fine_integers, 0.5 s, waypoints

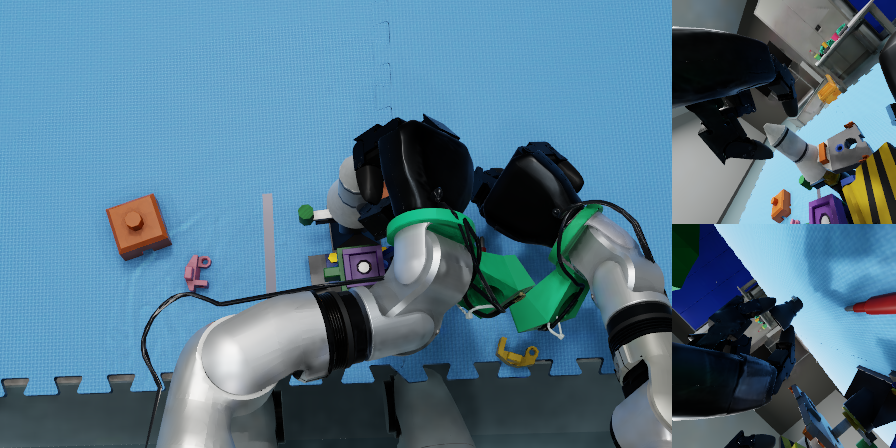R 404 -198 75, 60 -22 -76, 35 94 0, 35, tips -3 60 135, -4 103 133, -43 38 56. L 369 -39 210, 35 56 -75, -84 53 1, 56, tips 8 -53 136, 5 -116 137, -37 -38 67. Camera 79 29 1040, 29 -2 -96, -7 -100 0
40437,-19757,7530,4283,24089,-1600,3499,-318,6038,13505,-423,10348,13301,-4285,3840,5623,36911,-3857,20971,-11913,21697,4564,5609,773,-5288,13560,491,-11559,13705,-3749,-3759,6669

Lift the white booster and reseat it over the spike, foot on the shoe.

40429,-19760,7516,4272,24076,-1596,0,-315,6058,13499,-437,10406,13313,-4285,3842,5618,38014,-1828,18142,-11351,22099,4426,6320,781,-5327,13557,510,-11484,13696,-3749,-3759,6664
